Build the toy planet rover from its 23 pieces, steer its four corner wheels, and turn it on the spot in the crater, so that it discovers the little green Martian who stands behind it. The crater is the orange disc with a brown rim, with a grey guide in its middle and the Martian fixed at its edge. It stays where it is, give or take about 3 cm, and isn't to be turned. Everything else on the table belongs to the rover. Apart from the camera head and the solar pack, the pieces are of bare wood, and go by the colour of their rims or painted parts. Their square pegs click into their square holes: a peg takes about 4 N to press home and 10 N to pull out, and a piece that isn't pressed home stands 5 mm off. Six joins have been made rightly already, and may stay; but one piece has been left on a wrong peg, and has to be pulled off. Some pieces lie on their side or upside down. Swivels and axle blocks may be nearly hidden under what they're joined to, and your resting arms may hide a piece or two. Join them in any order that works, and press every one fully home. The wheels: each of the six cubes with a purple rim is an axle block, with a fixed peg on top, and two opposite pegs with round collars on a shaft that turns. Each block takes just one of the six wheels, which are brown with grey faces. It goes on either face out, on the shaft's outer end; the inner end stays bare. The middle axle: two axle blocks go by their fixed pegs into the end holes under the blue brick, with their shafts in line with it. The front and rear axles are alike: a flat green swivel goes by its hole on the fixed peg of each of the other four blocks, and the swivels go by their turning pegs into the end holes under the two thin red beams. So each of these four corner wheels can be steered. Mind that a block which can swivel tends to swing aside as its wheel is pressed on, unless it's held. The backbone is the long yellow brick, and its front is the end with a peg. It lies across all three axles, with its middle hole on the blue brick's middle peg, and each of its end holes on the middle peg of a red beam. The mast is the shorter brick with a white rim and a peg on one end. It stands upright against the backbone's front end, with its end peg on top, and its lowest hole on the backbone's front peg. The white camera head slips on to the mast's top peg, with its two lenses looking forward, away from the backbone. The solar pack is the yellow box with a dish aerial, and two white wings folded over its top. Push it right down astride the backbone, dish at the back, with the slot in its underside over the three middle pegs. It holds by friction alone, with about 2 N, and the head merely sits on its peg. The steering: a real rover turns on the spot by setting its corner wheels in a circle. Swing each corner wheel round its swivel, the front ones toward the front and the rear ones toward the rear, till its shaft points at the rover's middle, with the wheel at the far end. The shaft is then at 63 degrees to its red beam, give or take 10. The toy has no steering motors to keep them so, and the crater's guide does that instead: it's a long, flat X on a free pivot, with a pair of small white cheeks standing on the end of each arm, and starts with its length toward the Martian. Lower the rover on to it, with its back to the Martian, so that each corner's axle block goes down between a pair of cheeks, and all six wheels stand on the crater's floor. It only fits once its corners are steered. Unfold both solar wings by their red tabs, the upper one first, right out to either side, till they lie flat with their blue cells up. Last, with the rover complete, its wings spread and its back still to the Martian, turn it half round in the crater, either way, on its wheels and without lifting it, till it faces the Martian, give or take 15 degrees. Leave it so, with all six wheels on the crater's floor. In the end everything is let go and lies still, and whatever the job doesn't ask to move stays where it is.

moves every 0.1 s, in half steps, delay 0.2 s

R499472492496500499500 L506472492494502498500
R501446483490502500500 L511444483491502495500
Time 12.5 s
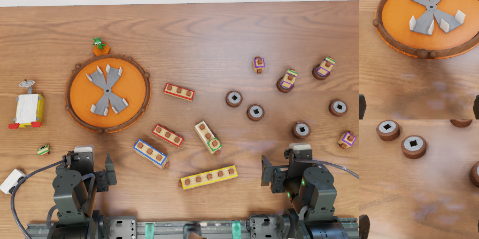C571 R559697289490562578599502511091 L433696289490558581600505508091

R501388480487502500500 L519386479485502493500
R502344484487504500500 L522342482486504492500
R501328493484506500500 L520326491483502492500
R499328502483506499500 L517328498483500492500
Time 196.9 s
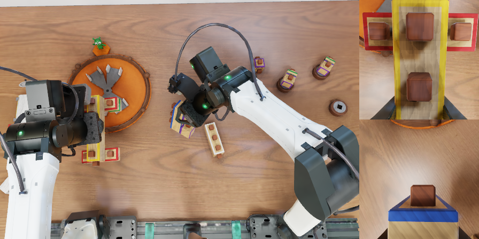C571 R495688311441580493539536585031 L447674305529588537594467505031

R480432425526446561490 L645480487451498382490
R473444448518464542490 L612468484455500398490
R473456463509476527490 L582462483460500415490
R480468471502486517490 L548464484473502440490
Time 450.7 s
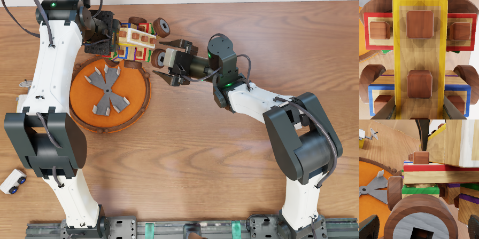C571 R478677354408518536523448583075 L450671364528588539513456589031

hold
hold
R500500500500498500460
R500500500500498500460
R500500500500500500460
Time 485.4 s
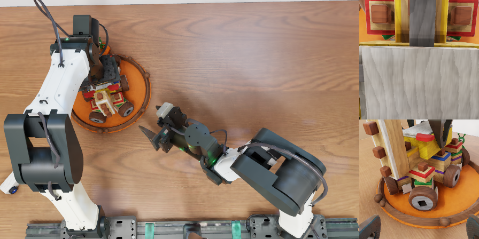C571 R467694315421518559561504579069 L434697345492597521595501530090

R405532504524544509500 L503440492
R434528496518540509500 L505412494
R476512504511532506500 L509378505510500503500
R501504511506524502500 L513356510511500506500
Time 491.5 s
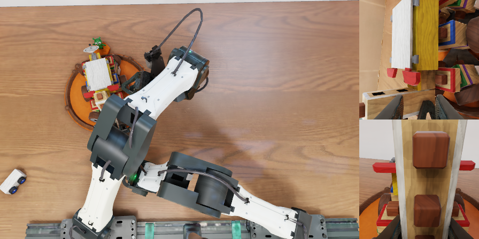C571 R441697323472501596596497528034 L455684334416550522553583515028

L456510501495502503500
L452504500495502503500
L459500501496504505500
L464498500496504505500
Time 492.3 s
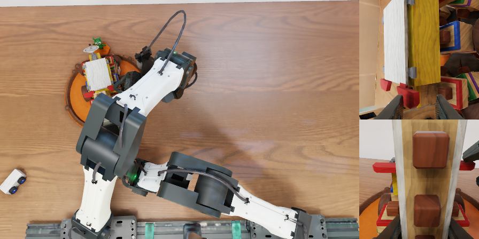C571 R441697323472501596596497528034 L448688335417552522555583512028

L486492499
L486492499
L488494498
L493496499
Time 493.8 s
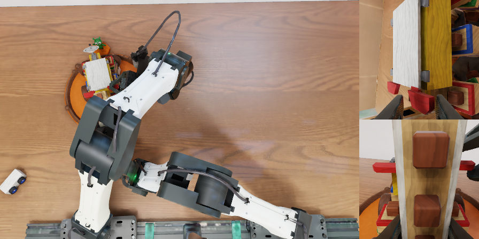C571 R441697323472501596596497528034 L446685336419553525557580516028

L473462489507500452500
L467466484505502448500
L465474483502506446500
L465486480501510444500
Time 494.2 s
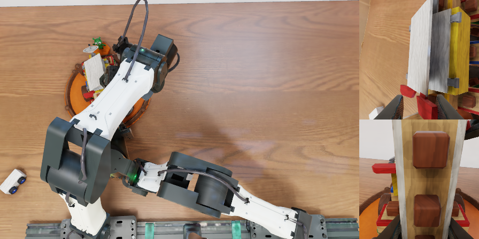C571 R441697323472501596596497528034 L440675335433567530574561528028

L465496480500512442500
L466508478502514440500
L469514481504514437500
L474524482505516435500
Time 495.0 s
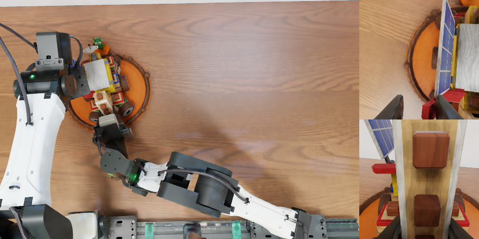C571 R441697323472501596596497528034 L417672328477587543593506537028

L501548496519522431500
L511548499519522434500
L516548502520520436500
L521550506518520442500
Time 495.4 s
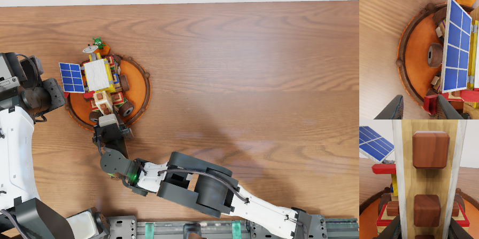C571 R441697323472501596596497528034 L410678325502586551591476535028

L523550506515518446500
L527546508514516453500
L527544508514514457500
L528536507511512463500
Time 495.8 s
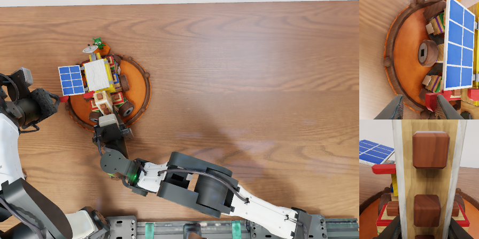C571 R441697323472501596596497528034 L408686324522579557584455530028

L526530505509510466500
L525520507508510473500
L522514507505510478500
L522510507504508482500
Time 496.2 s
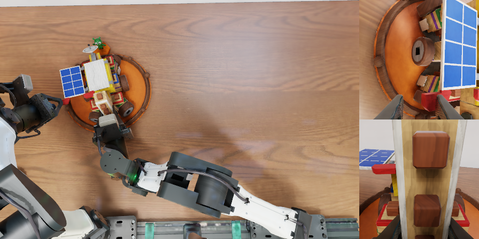C571 R441697323472501596596497528034 L409690324531574560579445527028

L519510508502508484500
L518510506501506486500
L518510506501506486500
L515506504502506488500
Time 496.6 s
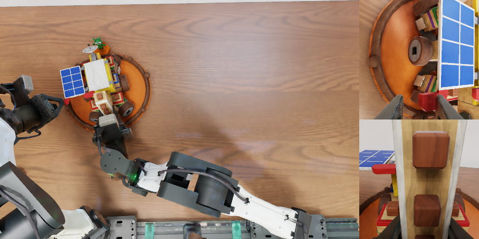C571 R441697323472501596596497528034 L409690325534572560578443525028

L510500503503504492500
L506498502
hold
hold
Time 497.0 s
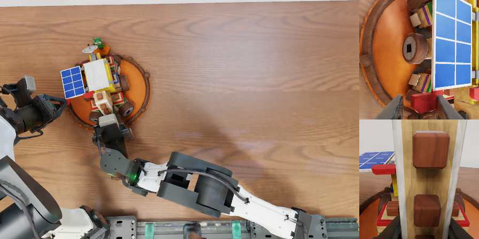C571 R441697323472501596596497528034 L411691325538570560576439523028

hold
hold
L497498498499500502514
L495494493499500502514
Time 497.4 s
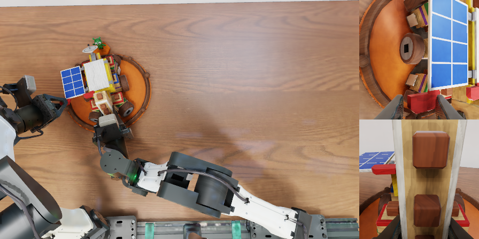C571 R441697323472501596596497528034 L411691325539569561575438522028

L488484486499500502508
L482472481
L493448489502504494493
L504426501506510489492
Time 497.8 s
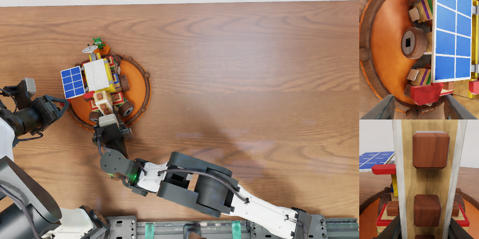C571 R441697323472501596596497528034 L411692321540571558574437526043

L529432521510518475488
L551454533508522461492
L556490532505520458500
L553508529506516464500
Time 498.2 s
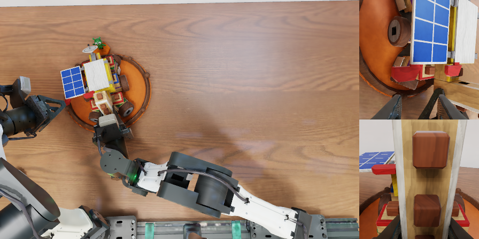C571 R441697323472501596596497528034 L415684321553565554565428523028

L534498522509510479500
L517488514509506489500
L508484509507504495500
L507488508
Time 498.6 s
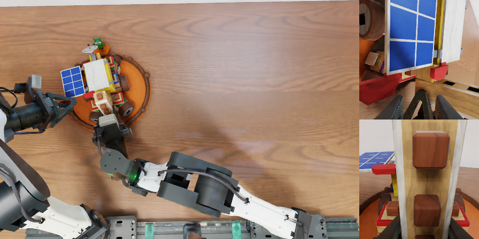C571 R441697323472501596596497528034 L421687324566556550555418519028

L504490508
L502490507
L502490507
L501492506
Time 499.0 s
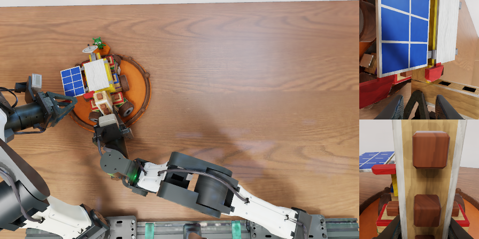C571 R441697323472501596596497528034 L421686324567554551554418517028

L500496503
hold
hold
hold
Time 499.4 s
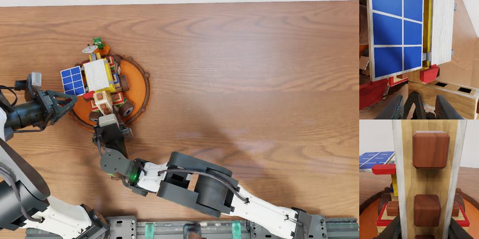C571 R441697323472501596596497528034 L422685325567554551554417516028

L505502504
L511506509500500503500
L521512512
L527516511
L535522505493494499500
L536522503491492498500
L531514499491492498500
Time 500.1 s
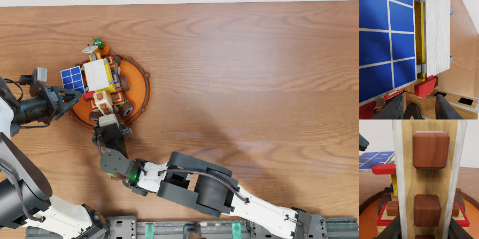C571 R441697323472501596596497528034 L425687329567554551557418512028

L522508497493492499500
L512504494493492502500
L505502491495494503500
L502502491495494503500
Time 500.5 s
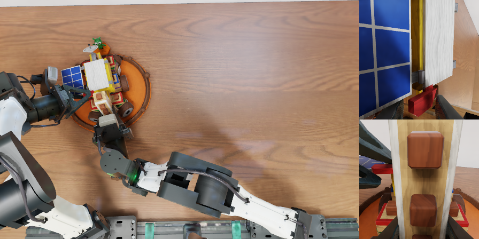C571 R441697323472501596596497528034 L429689331567554551555418514028

L500500490498494503500
L500500490498496503500
L500500490499496504500
L499500492
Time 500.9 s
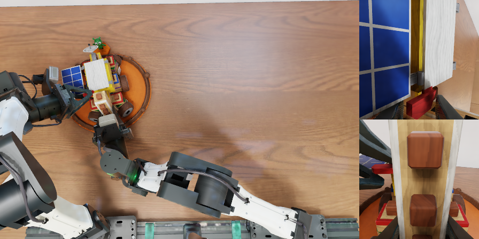C571 R441697323472501596596497528034 L430689330567554551555418515028

L499502494
L498504496
L500502497
hold
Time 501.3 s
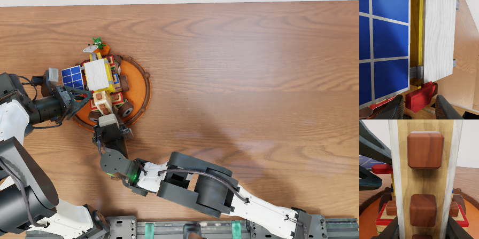C571 R441697323472501596596497528034 L430689329565555552556419516028

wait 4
L498496503500502503500
L496492505499504504500
L498478506498506512500
L497464513499506520500
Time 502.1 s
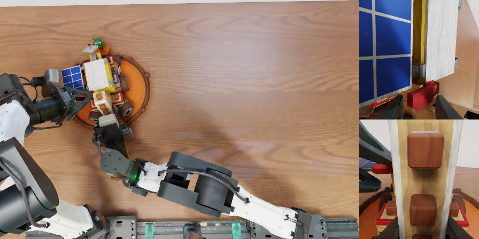C571 R441697323472501596596497528034 L430689329565556551556419517028

L503448522500506533500
L509438525499504540500
L517436526496502543500
L526436528495498545500
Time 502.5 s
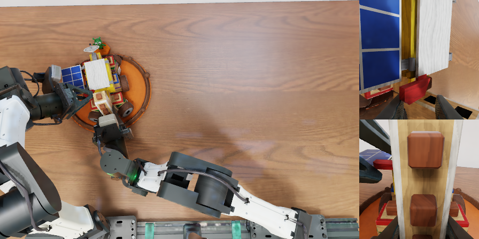C571 R441697323472501596596497528034 L432685329560566546566427519028

L538442530492498545500
L543452526488494544500
L540466527488490547500
L537476527489488550500
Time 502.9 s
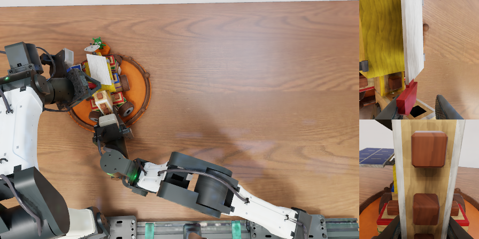C571 R441697323472501596596497528034 L440676332545579541581445518028

L536486526489488550500
L536492529489486550500
L534510532487486551500
L534526532487486551500
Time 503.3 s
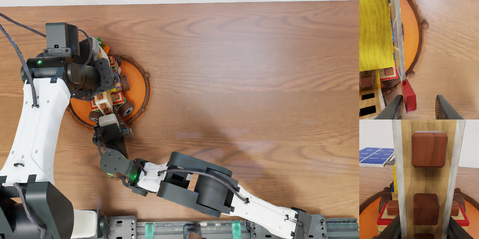C571 R441697323472501596596497528034 L451672334525589537592466519028

L529538531489486553500
L526544528489486553500
L517548526490486551500
L513548526491488549500
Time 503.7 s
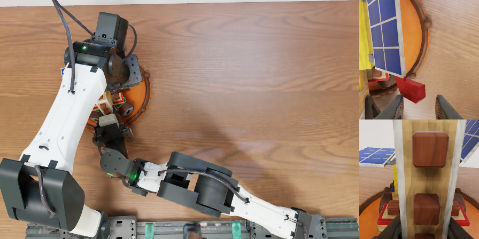C571 R441697323472501596596497528034 L461677337503595531597490521028

L504544524495488545500
L500542523496490540500
L495538519498492534500
L494538518498494532500
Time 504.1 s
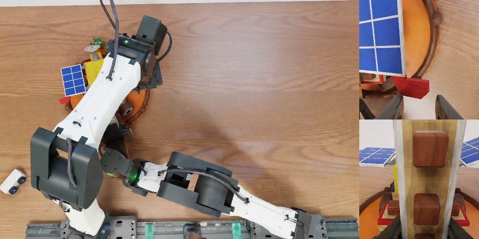C571 R441697323472501596596497528034 L465685338483595525597511523028

L492532517499494527500
L492530517500496523500
L492518514499496517500
L492510514500496513500
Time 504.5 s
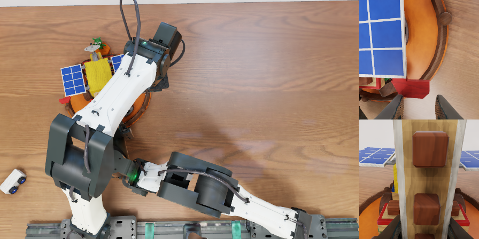C571 R441697323472501596596497528034 L465690339473593523595522523028

L492508514501496511500
L494510513500498510500
L494510511500498510500
L494510511498498509500
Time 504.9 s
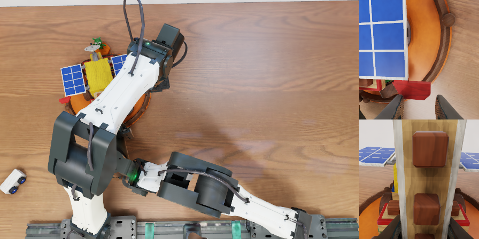C571 R441697323472501596596497528034 L465690339471593524594524524028

L495508509499498507500
L498506509
L499506507
L499506504
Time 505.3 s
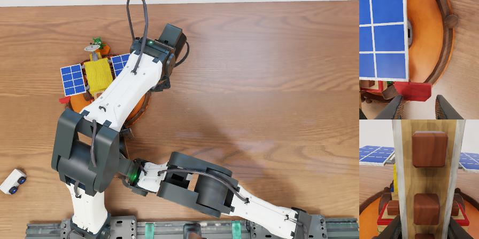C571 R441697323472501596596497528034 L465691340467592523593527524028

L502504501
L500506500
L500506500
L500504500
L500504500
L500504500
R497500498500498500531 L503498500498500499516
R498500499500498500531 L505492497498500499516
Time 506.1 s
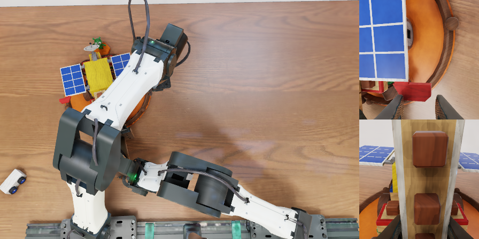C571 R441697324472501596596497528034 L465691340466591523593528525028

R501500498500500500514 L503472492498498499508
R506500502 L507446491
R508500503 L486428499500486490487
R506500502 L461420507498474486487
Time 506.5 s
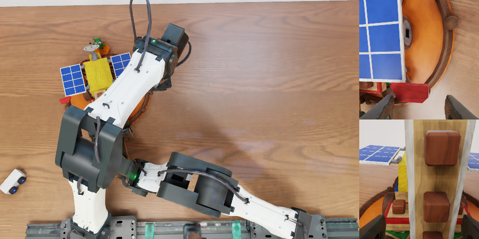C571 R440697323470501595595497530064 L465689340466591522593529525043

R506500502 L421434516497458478473
R506500502 L390456523495444471479
R509502495500490500500 L378486513493438467481
R512502484500480500500 L383506507493438464491
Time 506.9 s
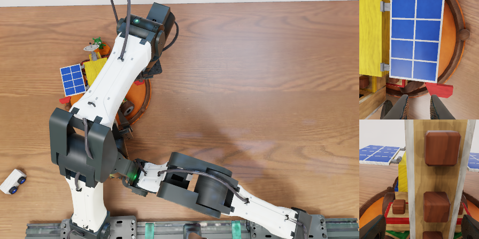C571 R440697323470501595595497530064 L453679343469594514588523541010

R519500469500462500500 L411520496495450468500
R517480460502448504500 L437528493498460470500
R511462460502448507500 L476516489499478479500
R506460469502452507500 L498508486497490485500
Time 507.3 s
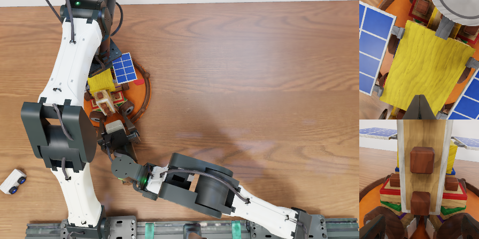C571 R445703317457503590590494543064 L433682346479598503573513567000

R500464484501468506500 L511504483496498489500
R495470493502480504500 L510502485496498492500
R494468501502490507500 L508502483497498495500
R501468506502496507500 L507500485497498495500
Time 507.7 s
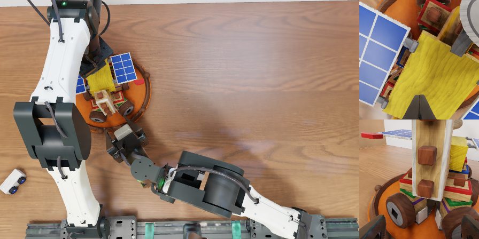C571 R445702313441503581580495559064 L432683346483599503571510569000

R504470508502498507500 L506498487
R507470508502500507500 L503494492
R505474509 L501492493
R503482505 L501490496
